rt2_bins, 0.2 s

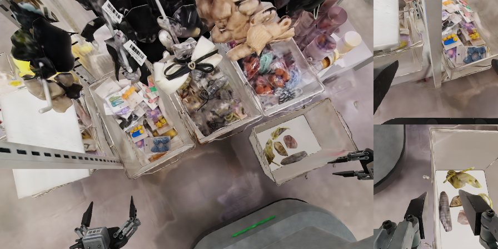R 98 -332 253, 13 57 -81, 99 -4 13, 38. L 307 336 388, 79 -21 -57, -27 -96 -2, 101. Camera 301 132 950, 19 -10 -98, -41 -91 1

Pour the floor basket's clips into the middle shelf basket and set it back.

0 128 119 101 126 128 130 149 128 128 128 128 128 128 0
